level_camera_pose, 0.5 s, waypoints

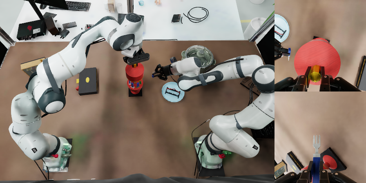R 133 1046 647, -66 73 19, 51 62 -60, 15. L -17 834 591, 0 100 -1, -95 0 -31, 23. Camera 1208, 0 90 44, 100 0 0
R533761412434573519551562440015 L496709398500600499405500469023

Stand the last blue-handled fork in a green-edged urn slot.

R527750402418557503513524404000 L496709398500600499405500469000
